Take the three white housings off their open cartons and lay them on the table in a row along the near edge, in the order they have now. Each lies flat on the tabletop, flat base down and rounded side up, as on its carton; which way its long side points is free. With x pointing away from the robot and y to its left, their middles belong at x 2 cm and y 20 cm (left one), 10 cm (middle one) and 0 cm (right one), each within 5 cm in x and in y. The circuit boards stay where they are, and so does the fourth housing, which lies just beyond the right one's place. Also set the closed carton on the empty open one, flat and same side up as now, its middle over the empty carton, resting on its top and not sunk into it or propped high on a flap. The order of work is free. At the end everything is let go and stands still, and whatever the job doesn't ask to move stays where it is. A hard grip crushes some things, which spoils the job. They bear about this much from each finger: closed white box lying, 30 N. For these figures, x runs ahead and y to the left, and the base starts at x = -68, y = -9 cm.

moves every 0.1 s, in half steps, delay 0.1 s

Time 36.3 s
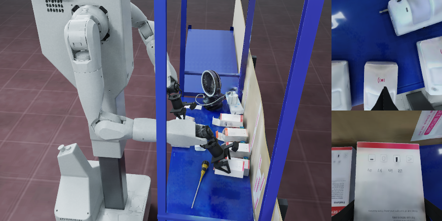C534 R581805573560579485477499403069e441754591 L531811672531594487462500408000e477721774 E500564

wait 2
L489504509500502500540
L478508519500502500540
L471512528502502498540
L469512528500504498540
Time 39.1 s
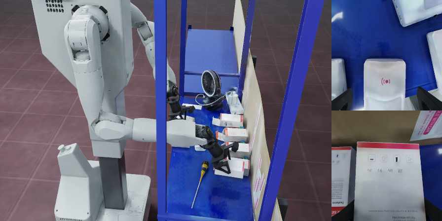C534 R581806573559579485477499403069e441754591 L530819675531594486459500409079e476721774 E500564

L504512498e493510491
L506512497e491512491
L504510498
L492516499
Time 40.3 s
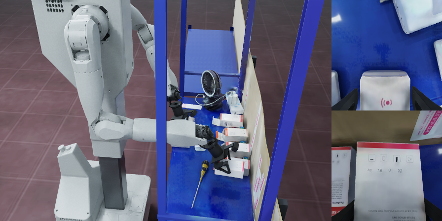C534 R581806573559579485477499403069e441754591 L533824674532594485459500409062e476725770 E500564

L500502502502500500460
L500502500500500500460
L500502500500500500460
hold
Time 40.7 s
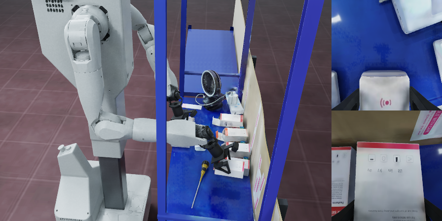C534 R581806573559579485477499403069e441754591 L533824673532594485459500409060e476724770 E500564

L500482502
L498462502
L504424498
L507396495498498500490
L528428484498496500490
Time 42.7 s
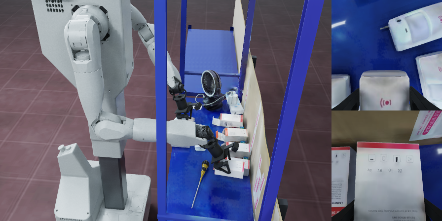C534 R581806573559579484477498403069e442754592 L538810670532594487462500408060e477724770 E500564

R549496603 L502548502
R555496616504496498500 L498548496
R554496612504496498500e549486538 L495540495
R535510570e536488512 L500530496
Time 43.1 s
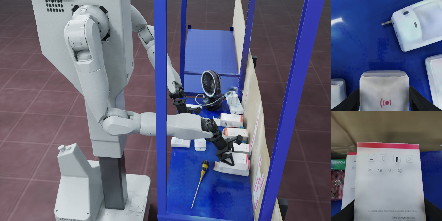C534 R589807591559579486478499402069e448753599 L538819671532594487462501408060e477726768 E500564

R522522530 L501524496498498500490
R507526495 L502518496e487512490
R500526496 L500516498e487512490
R500512500 L494512497
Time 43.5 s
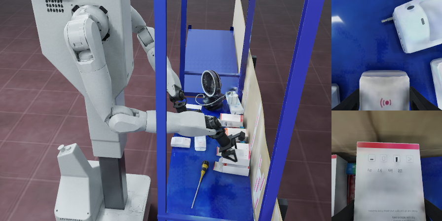C534 R593812598559579487479499402069e453751601 L539823671533594487463500407059e476728766 E500564

Re501498488 L494506497
R502496502e501498488
R504496498
R502496500
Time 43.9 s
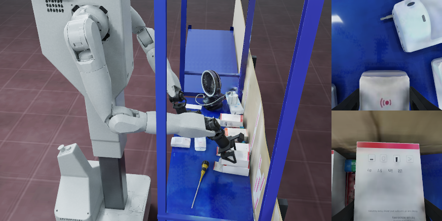C534 R592813599559579487479499402069e453751600 L538824670532594487463499407059e475729766 E500564

R502494502
R502496502
R502496502
R502496502
hold
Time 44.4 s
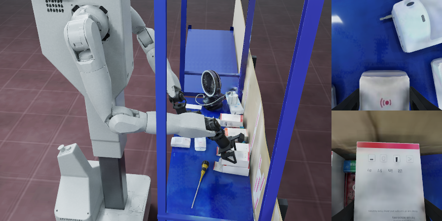C534 R593813598559579487479499402069e454751600 L538824670532594487463500407059e475729765 E500564

hold
hold
R498498500500498500521 L500498500500500500519
R500498500500498500521 L500498500500500500519
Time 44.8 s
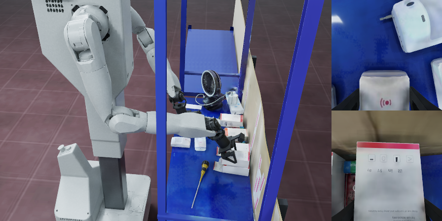C534 R593813598559579487479499402073e454751600 L538824670532594487463500407060e475729765 E500564

R500498498500500500513 L500498500500500500517
hold
R494484503e494500483 L498482500
R492470503e489500479 L498466502
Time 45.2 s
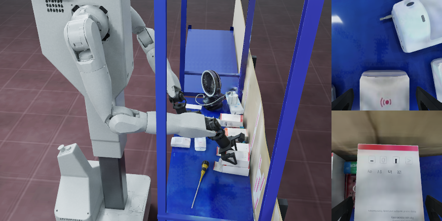C534 R593812599560579487479500402089e453751599 L538824670532594487463500407077e475728766 E500564

R490438497 L494434503
R485418494 L495410507
R482410502 L495400509e486476534
R481412506 L491400509e486478532
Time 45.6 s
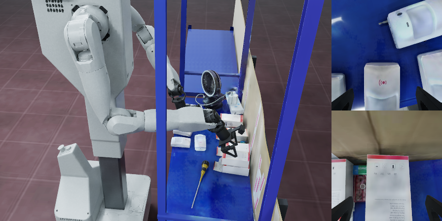C534 R592799598560579486479499402089e451752597 L537811670532594487463499407077e474726769 E500564

R485434506e488500485 L487428506500502500513
R489452511e495498478 L480456504500502504513
R495478505 L491480507500500502507
R496494486 L498490504
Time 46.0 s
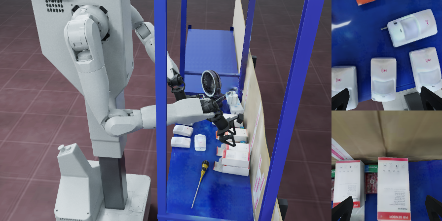C534 R589787601560579488480501402089e449752596 L535798670532594486463499407088e473723773 E500564

R497500490 L500496504
L500496502
L500496502
L500496502
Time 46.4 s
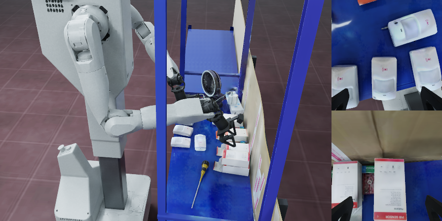C534 R589786600560579487480500402089e449752595 L535798671532594486463499407089e473723774 E500564

L500496502
L500496502
hold
hold
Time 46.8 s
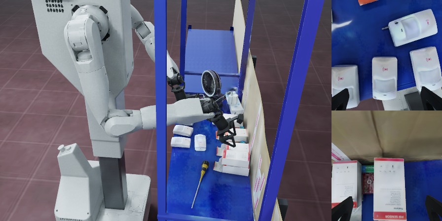C534 R589786600560579487480500402089e449752595 L535797671532594487463499407089e473723774 E500564

hold
hold
hold
hold
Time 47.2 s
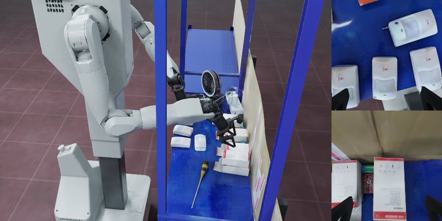C534 R589786600560579487480500402089e449752595 L535797671532594487463499407089e473723774 E500564

hold
hold
hold
hold
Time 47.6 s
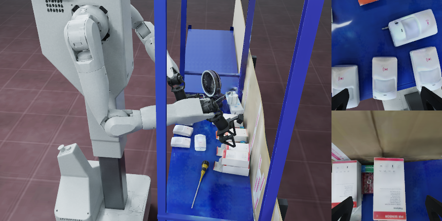C534 R589786600560579487479500402089e449752595 L535797671532594487463499407089e473723774 E500564

done
